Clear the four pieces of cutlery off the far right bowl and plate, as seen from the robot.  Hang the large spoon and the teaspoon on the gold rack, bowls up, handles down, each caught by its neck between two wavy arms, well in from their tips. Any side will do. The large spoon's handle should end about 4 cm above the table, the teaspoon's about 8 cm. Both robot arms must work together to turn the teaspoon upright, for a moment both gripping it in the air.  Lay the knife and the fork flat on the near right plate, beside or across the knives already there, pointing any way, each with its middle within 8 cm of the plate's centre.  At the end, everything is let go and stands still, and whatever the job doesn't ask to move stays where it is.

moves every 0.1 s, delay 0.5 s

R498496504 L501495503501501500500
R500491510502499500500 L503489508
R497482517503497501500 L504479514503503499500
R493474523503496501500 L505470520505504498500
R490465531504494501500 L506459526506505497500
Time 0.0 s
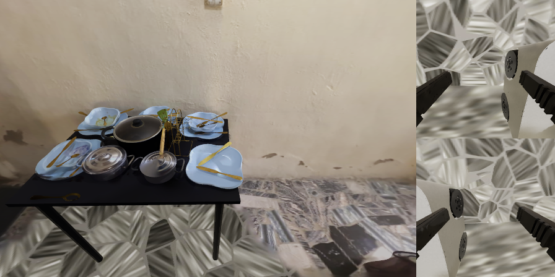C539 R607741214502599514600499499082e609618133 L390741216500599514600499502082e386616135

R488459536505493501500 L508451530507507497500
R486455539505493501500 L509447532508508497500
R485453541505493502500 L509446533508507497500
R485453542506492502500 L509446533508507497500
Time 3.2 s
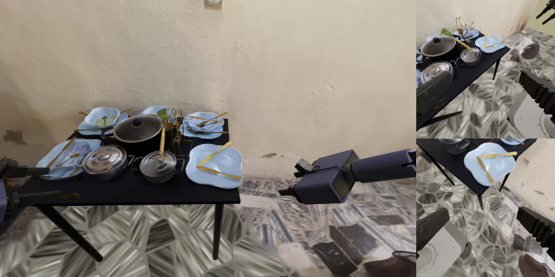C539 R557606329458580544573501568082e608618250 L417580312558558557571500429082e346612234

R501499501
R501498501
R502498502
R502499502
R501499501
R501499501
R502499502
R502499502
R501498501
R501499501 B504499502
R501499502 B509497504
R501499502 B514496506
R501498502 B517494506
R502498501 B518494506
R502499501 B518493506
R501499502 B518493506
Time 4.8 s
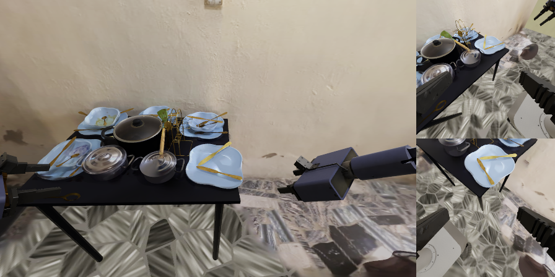C539 R556605330458579544573501568082e607618252 L417579313558557558570500429082e346611236

R501499502 B518493507
R501499501 B518494507
R502499501 B517494507
R502499502 B517494506
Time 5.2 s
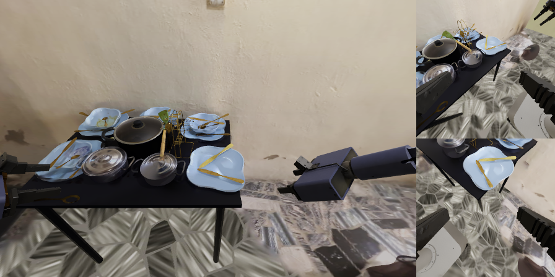C539 R557603331457579543572501569082e609616253 L418577311558557558571500430082e348609233

R501499502 B517494506
R501498502 B518494506
R501498501 B518493506
R502499501 B518493506
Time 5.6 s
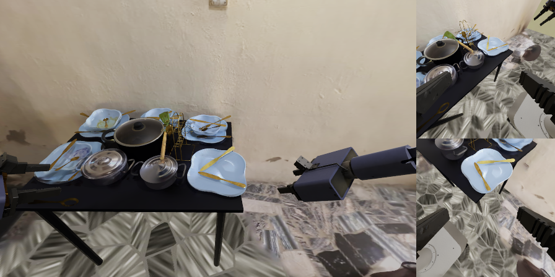C539 R557604332457579543572501570082e610616254 L419577312557557559572500430082e349610234

R502499502 B518493507
R501499502 B518494507
R501499502 B518494506
R501498501 B518494506
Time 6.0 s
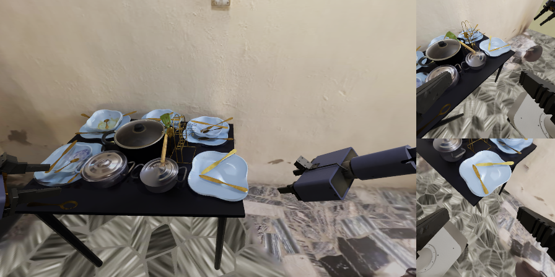C539 R557604332458579544573501569082e609616254 L418578314558557558571500429082e347610237

R502498501 B517493506
R502499502 B517493506
R501499502 B517493507
R501499502 B518494507
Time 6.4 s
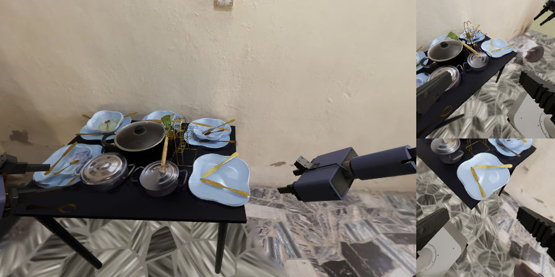C540 R554602331458579544573501569082e606614253 L415576313558557558571500429082e344608236

R502499501 B518494506
R502499501 B518494506
R501499502 B518494507
R501498502 B518493507
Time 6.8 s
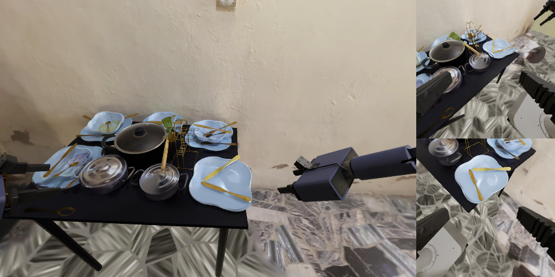C538 R553602334458579544573501569082e605614256 L415576316558557558571500429082e344608239

R501498501 B518493506
R501499501 B518493506
R502499502 B517493506
R502499502 B517494506
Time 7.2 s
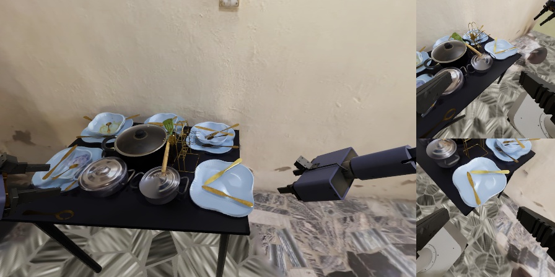C539 R557605331457579543572501569082e609617253 L418578311557557559572500430082e348611233

R501499501 B517494506
R501499501 B518494507
R502498502 B518494507
R502498502 B518493506
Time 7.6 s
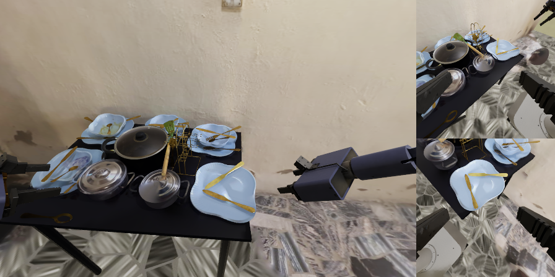C540 R558605332457579543571501570082e611618255 L420579311557557559572500431082e350611233

R501499502 B518493507
R501499502 B518493506
R501499501 B518494506
R502499501 B517494506
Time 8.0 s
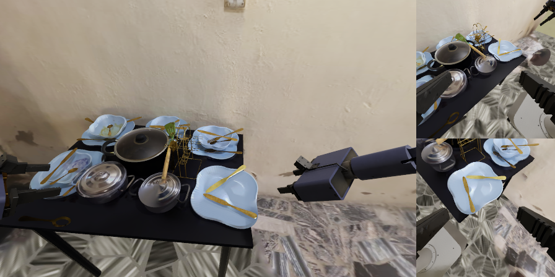C539 R558605331457579543572501570082e611618253 L420579311557557559572500430082e350611233

R502499502 B517494506
R501498502 B517493507
R501499501 B518493507
R502499501 B518493507
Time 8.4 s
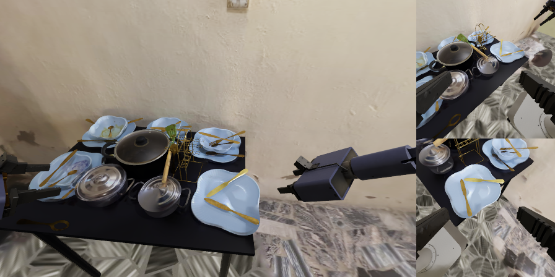C539 R557603331457579543572501570082e609615254 L418576311557557559572500430082e348609233

R501499502 B518494506
R501499502 B518494506
R502498502 B517494506
R501498501 B517493506
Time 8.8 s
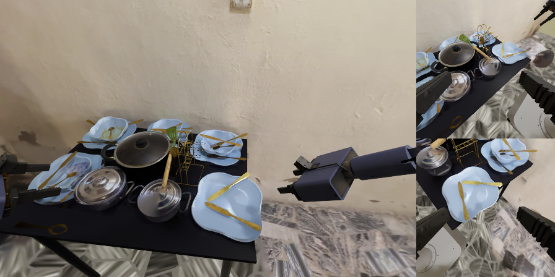C539 R559605327458579543572501569082e611617249 L420579308558557558571500430082e350611231

R501499501 B517493507
R502499502 B518493507
R502499502 B518493506
R501499502 B518494506
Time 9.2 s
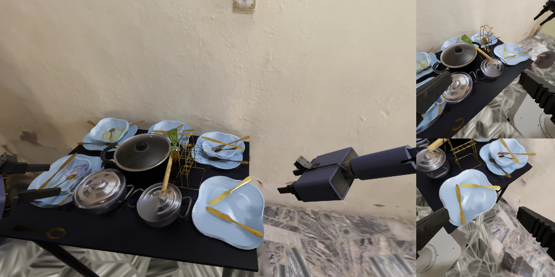C539 R559601331457579543572501569082e611613253 L420575312558557558571500430082e350607235

R501499501 B518494506
B517494507
B517493507
B517493507
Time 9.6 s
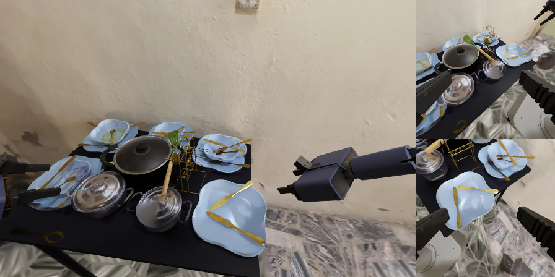C539 R557603332457579543572501570082e610615254 L418577311557557559572500431082e348609233

B518493506
B518494506
B518494506
B518494506
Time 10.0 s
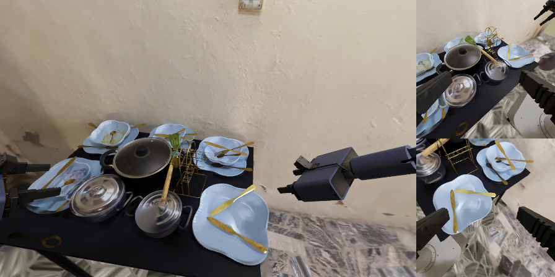C539 R558605332457579543572501569082e610618254 L419579312558557558571500430082e349611234

B517493507
B517493507
B517493506
B518493506
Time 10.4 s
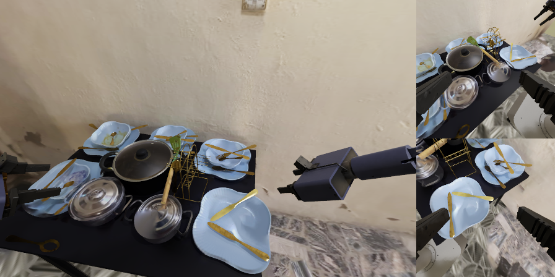C540 R557605330457579543572501570082e610617253 L419578311557557559572500430082e349611232

B518494506
B518494507
B518494507
B517493507
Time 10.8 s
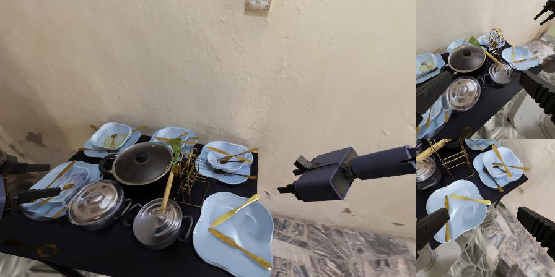C540 R556604333457579543572501570082e609617255 L418578313557557559572500430082e348610235

B517493506
B517493506
B518493506
B518494506
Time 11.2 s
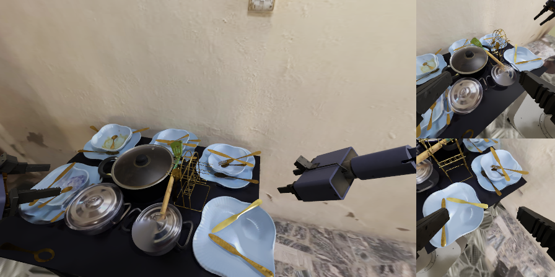C539 R554605331458579544572501569082e606617252 L415579312558557558571500429082e344611235

B518494506
B518494507
B517493507
B517493507
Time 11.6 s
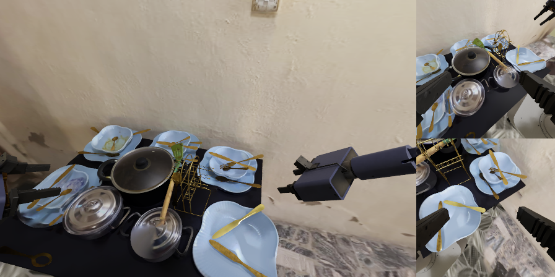C539 R557605331457579543572501570082e609617253 L418579312558557558571500430082e348611234

B517493506
B517493506
B518493506
B518494506
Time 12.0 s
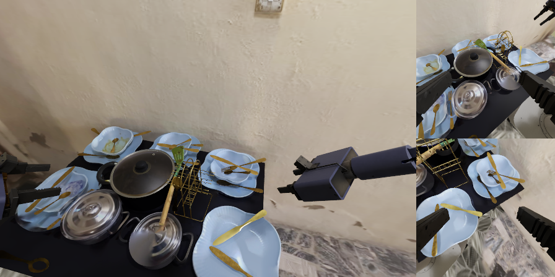C539 R557604333457579543571501570082e610616255 L419578312557557559572500431082e349610234

B518494507
B518494507
B517493506
B517493506
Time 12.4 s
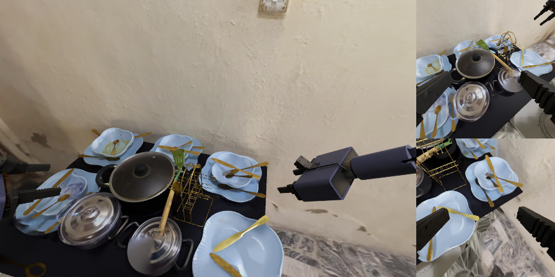C539 R557601331457579544572501569082e609614253 L418575312558557558571500430082e347607235

B517493506
B517493506
B518494507
B518494507
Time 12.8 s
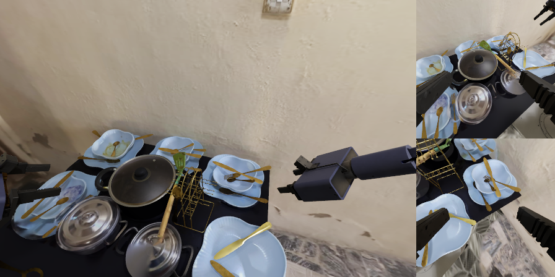C540 R562605329457579544572501569082e614618251 L423579310558557558571500430082e353611233

B518494506
B517493507
B517493507
B517493506
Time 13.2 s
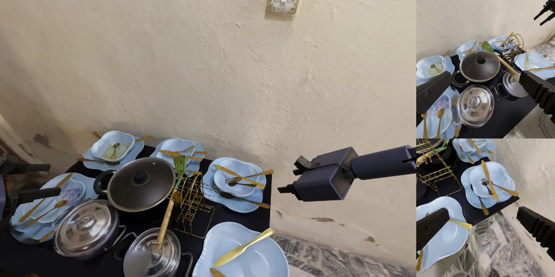C539 R556606331457579543572501570082e608619253 L417580311557557559572500430082e347612233

B517493506
B513495504
B508497503
hold
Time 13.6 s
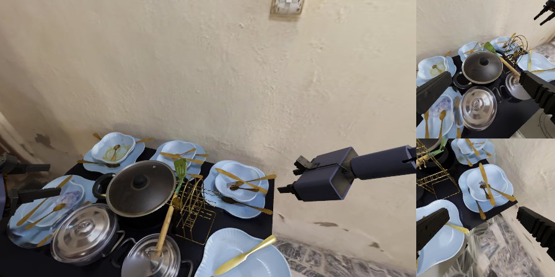C539 R560601331457579543572501569082e613613253 L422575312558557558571500430082e352607234

hold
hold
hold
hold
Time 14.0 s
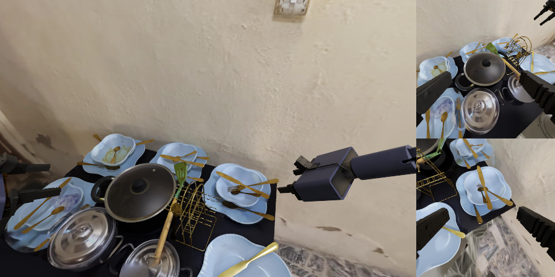C539 R554602331457579543572501570082e607615253 L416576310557557559572500430082e346608232

R497504504498498498495
R494509507497497496495
R486518514493495491485
R480526519490493487487
R477528523489492486480
R476531525487491484484
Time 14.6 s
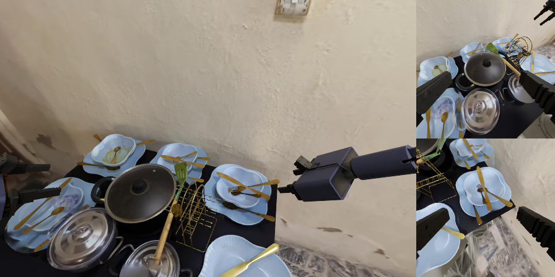C539 R555605332458580542571501570079e606615255 L416578312558557558571500430082e346610234

R475530525487492484479
R475529524488492485485
R477525521493494491493
R480520519497498496500
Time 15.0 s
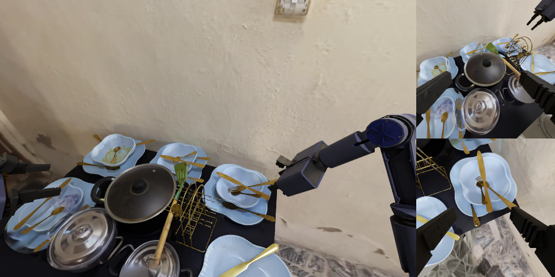C539 R547616340469591527564499577054e601606264 L416578312558557558571500430082e346610234

R487513513
R492507507
R496503503
hold
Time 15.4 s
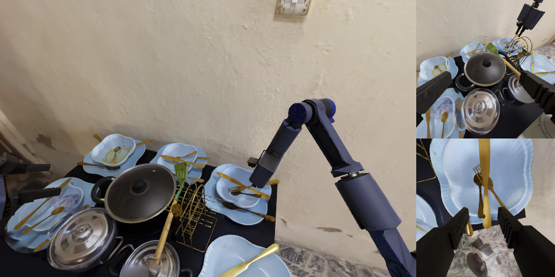C539 R537628350487599509554500584033e589592275 L416578312558557558571500430082e346610234

hold
hold
R501504500
R501507500
